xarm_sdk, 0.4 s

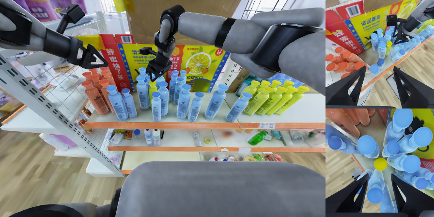R 548 96 220, 20 31 -93, 83 -55 0, 56. L 440 288 344, 63 -44 -64, -57 -82 0, 69. Base. Camera 66 60 494, 69 0 -72, 1 -100 0
right.set_servo_cartesian([548.5, 96.3, 220.3, -179.9, -21.6, 56.5])
right.set_gripper_position(528)
left.set_servo_cartesian([439.8, 287.6, 344.1, -179.7, -50.1, -35.1])
left.set_gripper_position(655)
base.move(0.0, 0.0, 0.0)

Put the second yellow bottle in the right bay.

right.set_servo_cartesian([562.8, 118.7, 185.1, -179.6, -21.8, 56.3])
right.set_gripper_position(542)
left.set_servo_cartesian([439.8, 287.7, 344.2, -179.7, -50.1, -35.2])
left.set_gripper_position(664)
